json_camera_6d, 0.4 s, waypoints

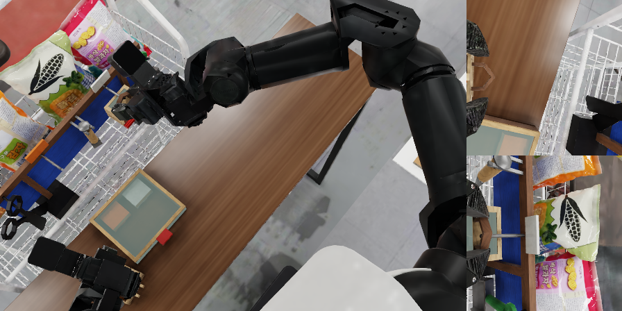R -241 -122 953, -60 -11 79, 56 -77 32, 37. L -290 245 922, -35 21 91, 38 -86 34, 50. Camera 1054, 0 -38 -93
{"right": {"position": [-0.241, -0.122, 0.953], "rotation": [-0.571, -0.633, -0.523, 0.555, -0.767, 0.321], "gripper": 0.037}, "left": {"position": [-0.290, 0.245, 0.922], "rotation": [-0.859, -0.464, -0.219, 0.377, -0.860, 0.345], "gripper": 0.050}}

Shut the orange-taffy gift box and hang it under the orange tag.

{"right": {"position": [-0.254, -0.130, 0.967], "rotation": [-0.569, -0.633, -0.525, 0.560, -0.766, 0.317], "gripper": 0.000}, "left": {"position": [-0.254, 0.268, 0.934], "rotation": [-0.746, -0.507, -0.431, 0.381, -0.856, 0.349], "gripper": 0.050}}
